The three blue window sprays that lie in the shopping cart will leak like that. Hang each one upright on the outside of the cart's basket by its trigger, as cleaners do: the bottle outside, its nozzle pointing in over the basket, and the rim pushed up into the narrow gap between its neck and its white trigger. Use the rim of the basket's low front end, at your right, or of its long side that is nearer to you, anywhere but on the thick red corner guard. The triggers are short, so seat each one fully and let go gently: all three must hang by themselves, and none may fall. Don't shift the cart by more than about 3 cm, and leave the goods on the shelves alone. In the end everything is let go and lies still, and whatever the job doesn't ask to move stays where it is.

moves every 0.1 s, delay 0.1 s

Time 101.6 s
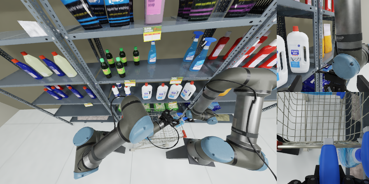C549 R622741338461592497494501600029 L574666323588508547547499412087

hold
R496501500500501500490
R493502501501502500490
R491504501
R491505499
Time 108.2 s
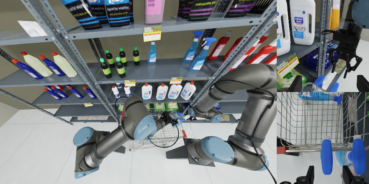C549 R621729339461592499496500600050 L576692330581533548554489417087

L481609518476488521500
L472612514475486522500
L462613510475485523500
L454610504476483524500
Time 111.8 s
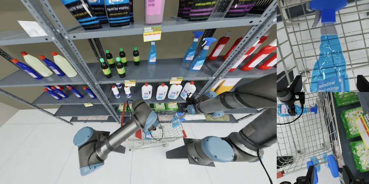C549 R608699350469594513525495597050 L516799326483598506597518481087

R470448502504517502500
R470449498505517504500
R471451495504517505500
R473454492504517507500
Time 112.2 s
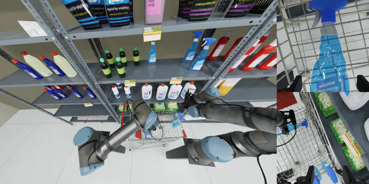C549 R597680351470592525545491589050 L516799326483598506597518481087

R475458490503516507500
R477462488504515508500
R479466487503513508500
R482471487503512509500
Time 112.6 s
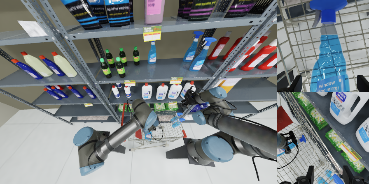C549 R588665348468588535563492577050 L516799326483598506597518481087

R485475488501511509500
R488480489501510508500
R491484491501507506500
R494490493501505505500
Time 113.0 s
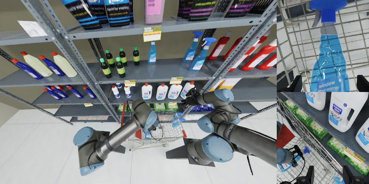C549 R582656344464583542573498568050 L516799326483598506597518481087

R496494495500503503500
R498498497
hold
hold
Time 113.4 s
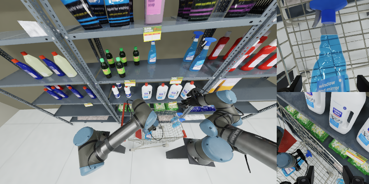C549 R581653342463582543576500566050 L516799326483598506597518481087

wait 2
L499513501
L496537502501497500500
L494547502502497500500
L495532501502497500500
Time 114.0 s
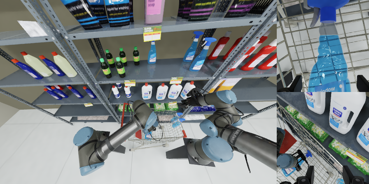C549 R581653342463582543576500565050 L515807327483598506597518482087

L498510500
hold
hold
hold
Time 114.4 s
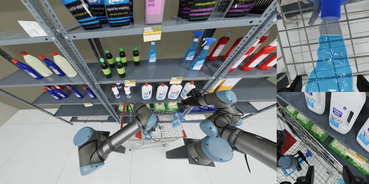C549 R581653342463582543576500565050 L514812327483598507597518484087

L500503501
L499507501
L499510501
L499510501499500499500
L499508501
L499507501
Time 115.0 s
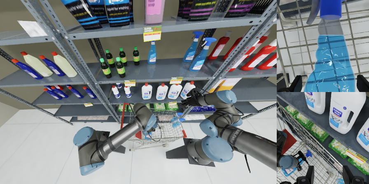C549 R581653342463582543576500565050 L514815327484598507597517484087

L499505501
L500504501
L500502501
hold
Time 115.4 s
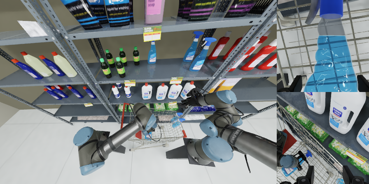C549 R581653342463582543576500565050 L514817327484598507597517484087

L500501500500500500460
L500501500500500500460
L500500500500500500460
L498498499500500500460
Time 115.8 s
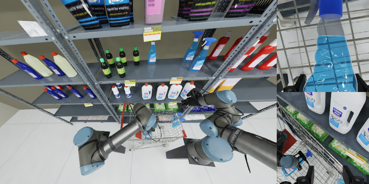C549 R581653342463582543576500565050 L514817327484598507597517484077

L501498501500500500460
L502498501500500500460
hold
L502498501
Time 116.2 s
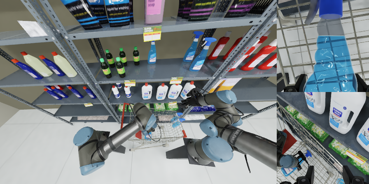C549 R581653342463582543576500565050 L513817327483598506597517484077

L502498501
L501499501
L500490500
L499480499
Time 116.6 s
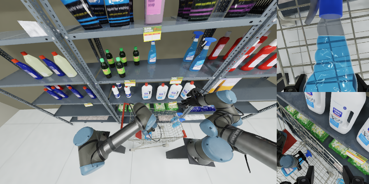C549 R581653342463582543576500565050 L514816327484598506597517484077

L499467499
L499461499
L500452499
L501446499
